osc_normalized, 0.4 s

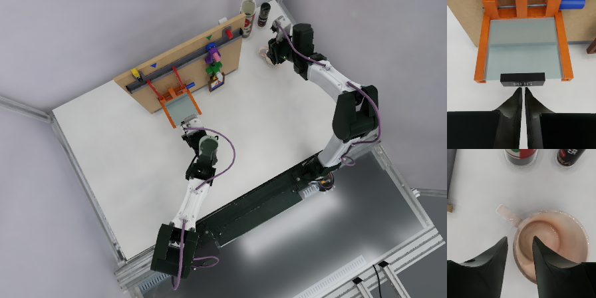R 515 -371 83, 80 11 -59, 14 -99 1, 30. L 396 68 119, 96 -1 -29, -2 -100 -2, 3. Camera 166 55 958, 10 -6 -99, -49 -87 1

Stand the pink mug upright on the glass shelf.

[0.006, 0.020, -0.009, 0.000, 0.001, 0.012, 1.00, -0.086, -0.002, -0.025, 0.013, 0.025, -0.015, 0.94]
